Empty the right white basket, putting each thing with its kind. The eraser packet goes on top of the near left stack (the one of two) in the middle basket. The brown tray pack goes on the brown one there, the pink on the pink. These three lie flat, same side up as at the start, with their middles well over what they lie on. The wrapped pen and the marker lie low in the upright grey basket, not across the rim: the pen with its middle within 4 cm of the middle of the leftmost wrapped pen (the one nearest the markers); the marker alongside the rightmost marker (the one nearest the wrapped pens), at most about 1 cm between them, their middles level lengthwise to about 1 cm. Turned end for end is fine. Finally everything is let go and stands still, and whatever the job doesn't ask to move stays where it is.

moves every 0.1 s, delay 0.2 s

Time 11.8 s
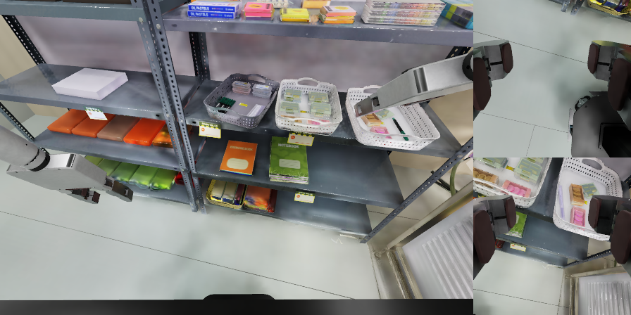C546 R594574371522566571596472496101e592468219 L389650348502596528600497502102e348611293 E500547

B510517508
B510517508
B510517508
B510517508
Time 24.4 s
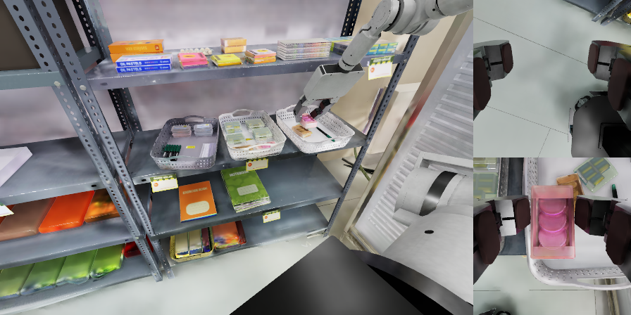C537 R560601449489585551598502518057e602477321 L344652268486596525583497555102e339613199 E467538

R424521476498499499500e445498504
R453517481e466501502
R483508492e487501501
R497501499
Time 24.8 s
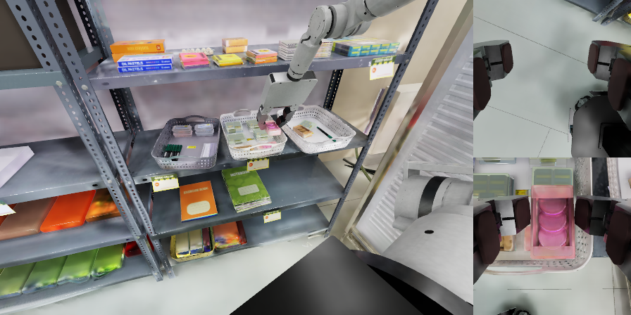C537 R528607441489587549598502518057e581475323 L344652268486596525583497555102e339613199 E467538

R500500500
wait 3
R502505500
R504511499
R503510498
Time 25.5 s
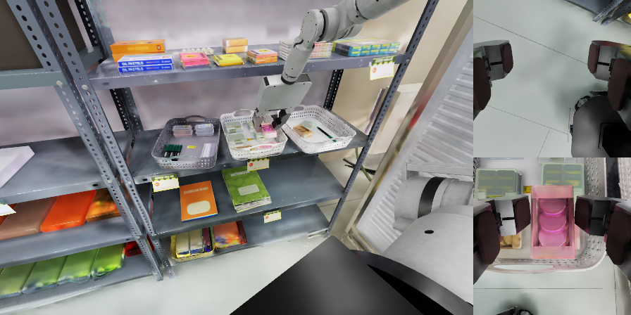C537 R528608441489586549598502519057e578475324 L344652268486596525583497555102e339613199 E467538

R503510499
R503513499
R502510498
R502509499
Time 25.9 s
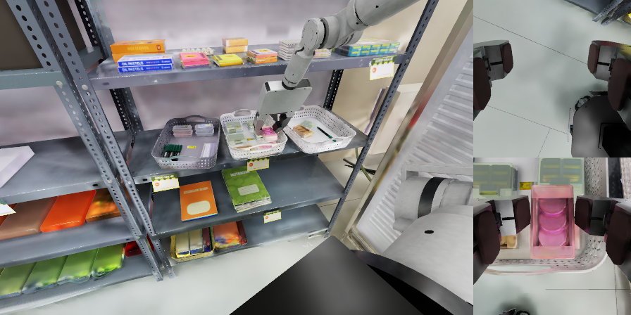C537 R529613440489586549598502519057e579476325 L344652268486596525583497555102e339613199 E467538

R502512500
R502510499
R501510499
R500513499
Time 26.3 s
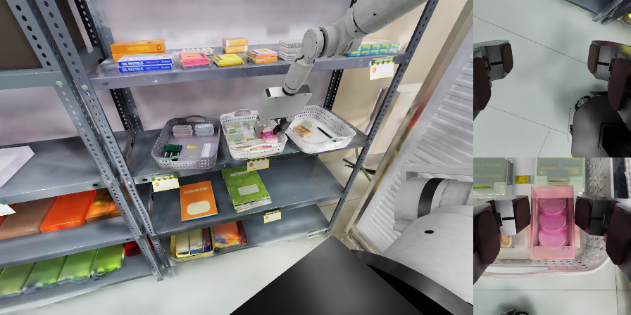C537 R530617440489587549598502519057e578476327 L344652268486596525583497555102e339613199 E467538

R500510499
R501507499
R500507500
R500506500
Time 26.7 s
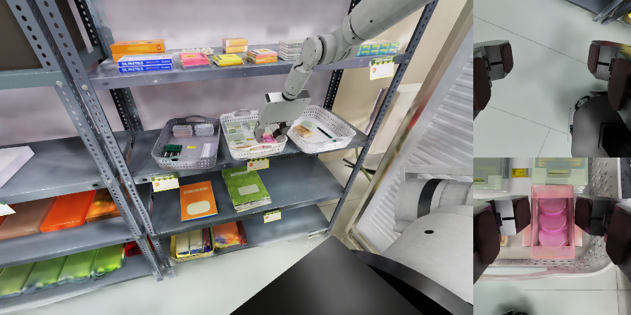C537 R530621440489586549598502519057e578477329 L344652268486596525583497555102e339613199 E467538

R501504499
R500502499499500500515
R500500500500500500515
hold
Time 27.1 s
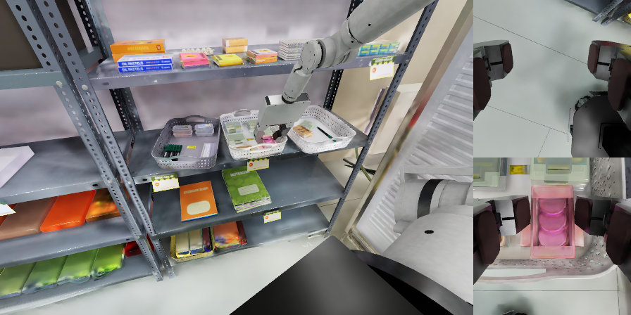C537 R530623440490587548598502518068e578478330 L344652268486596525583497555102e339613199 E467538

R500499500
R500496500500500500505
R500493500500500501505
R500490500
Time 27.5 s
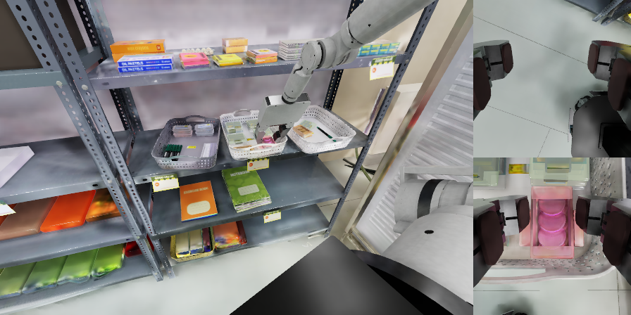C537 R530623440489587549598502518068e578478330 L344652268486596525583497555102e339613199 E467538

R500487500
R500487501
R500486501500500500511
R500486500500500499514
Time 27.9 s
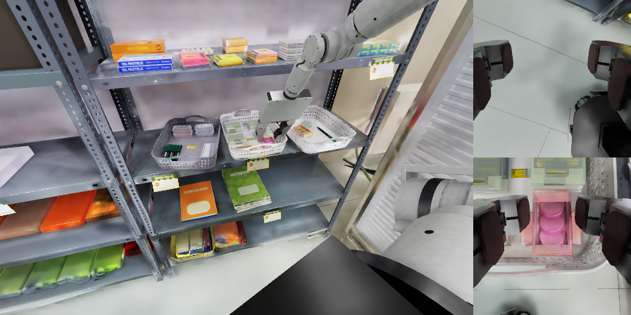C537 R531618440489587549598503518065e580477327 L344652268486596525583497555102e339613199 E467538

R499486501
R499487501500500500509
R500486501500500500510
R500487501
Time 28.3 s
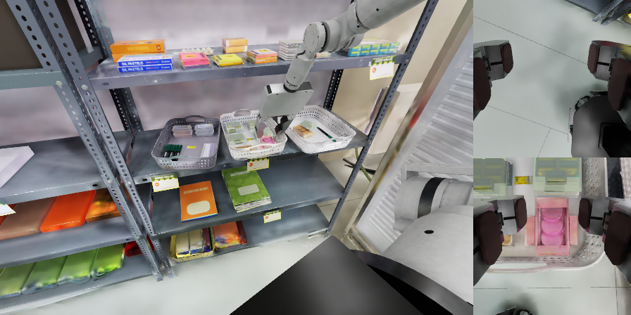C537 R531613440490587548598502517084e580475325 L344652268486596525583497555102e339613199 E467538

R500493500
R500498500501500500505
R500499500500500500505
hold
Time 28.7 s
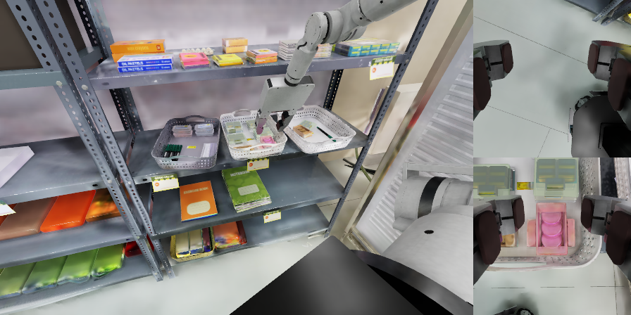C537 R530609440490587549598502517085e580475324 L344652268486596525583497555102e339613199 E467538

hold
hold
hold
R500500500500500500505
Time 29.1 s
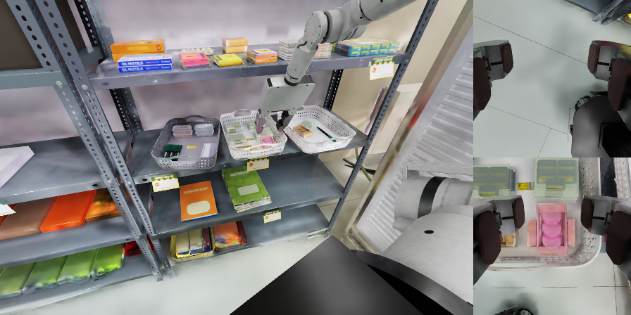C537 R531609440490587548598502517082e580475323 L344652268486596525583497555102e339613199 E467538

hold
hold
hold
hold
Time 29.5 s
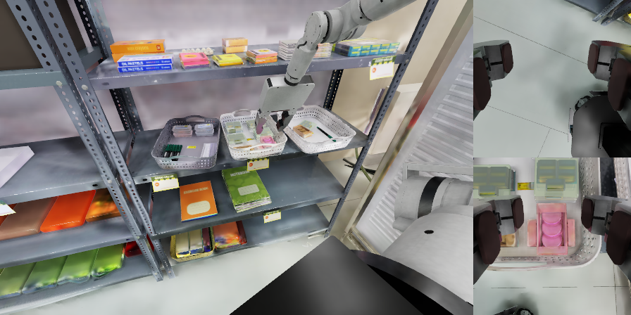C537 R531609440490587548598502517082e580475323 L344652268486596525583497555102e339613199 E467538

R504497503501500501500e507500500
R515490510502498501500e523500501
R529484517503496501500e542503503
R542480523504495502500e560508503
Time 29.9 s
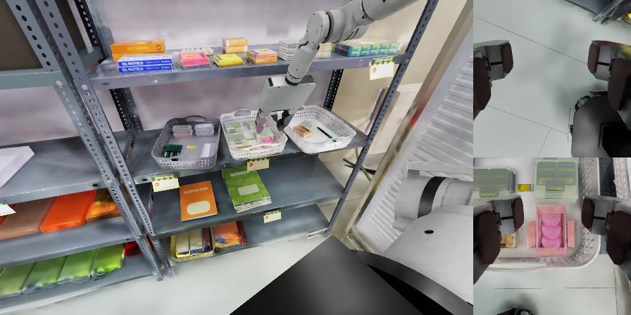C537 R532608441489586549598502518083e584475324 L344652268486596525583497555102e339613199 E467538

R552480526505495503500e573515502
R557485525505494504500e581525501
R558494522505493504500e583535500
R555503519506494504500e579544498
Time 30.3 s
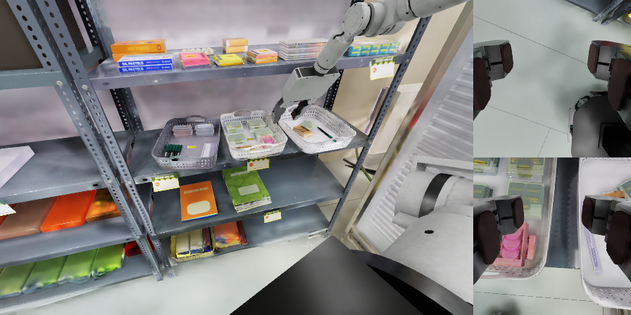C537 R554600452481582554596502529083e613483324 L344652268486596525583497555102e339613199 E467538

R547511515505494504500e570550498
R537517512504493503500e559552498
R527519509504494502500e546548499
R517517505503496502500e532538498
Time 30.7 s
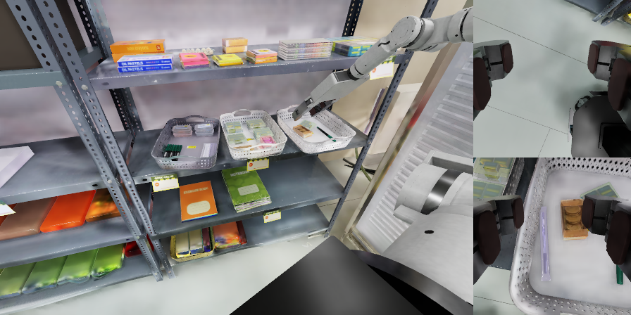C537 R576604459473577558592503540083e642500323 L344652268487596525583497555102e339613199 E467538

R508510503502498502500e518523498
R502504501e507509499
hold
hold
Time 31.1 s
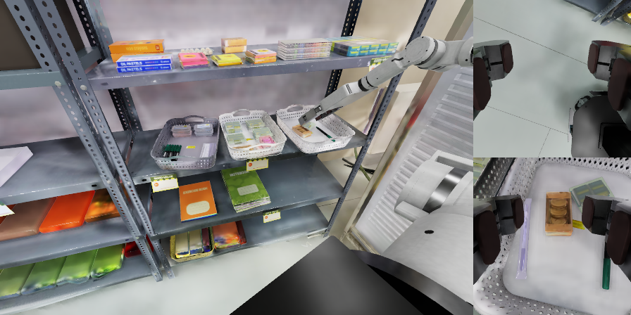C537 R580609460469574559590503544083e652512323 L344652268487596525583497555102e339613199 E467538

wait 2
R499504504
R499508508
R499510508
R498511508
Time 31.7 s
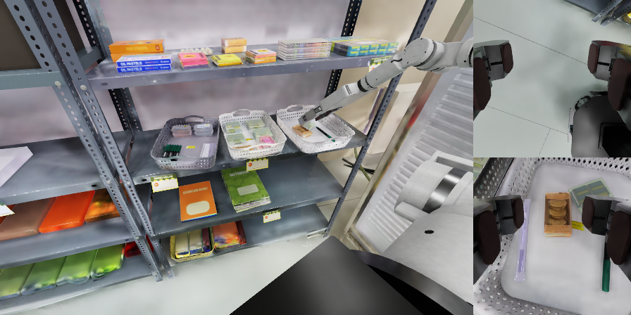C537 R580611462469574559590503544083e652513325 L344652268486596525583497555102e339613199 E467538

R498511508
R499511507
R499511507
R499512507
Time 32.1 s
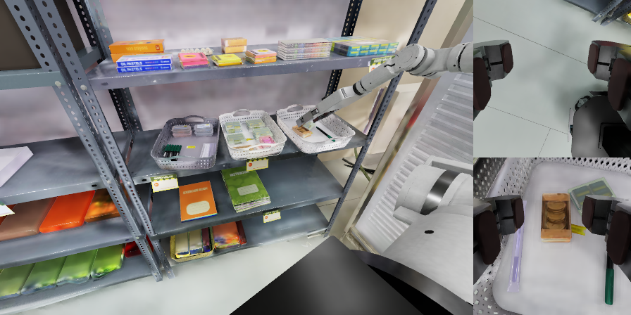C537 R579615465469574559590503544083e650514329 L344652268486596525583497555102e339613199 E467538

R499511506
R499512506
R499513506
R499513504
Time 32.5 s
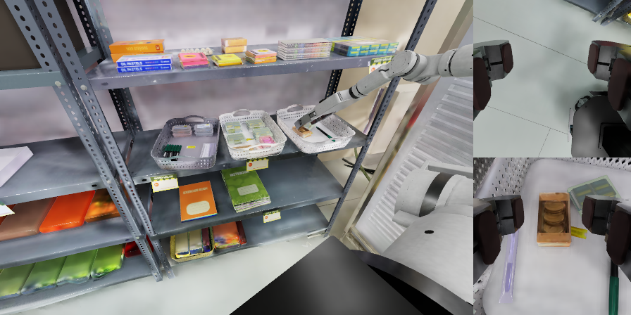C537 R578619468469574559590503544083e649515332 L344652268486596525583497555102e339613199 E467538

R499513503
R500514501
R500513500
R500510500
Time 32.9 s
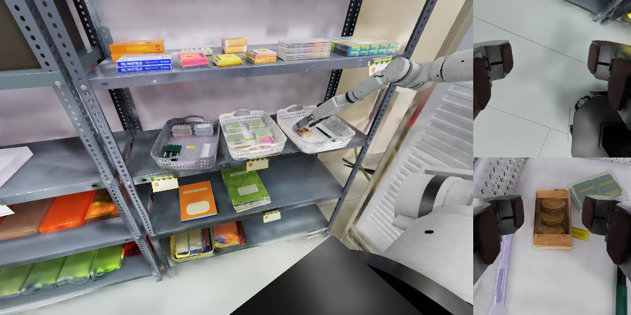C537 R578624470469574559590503544083e648516335 L344652268486596525583497555102e339613199 E467538

R500509500
R500506500500500500490
R500503500500500500490
R499502500500500500489
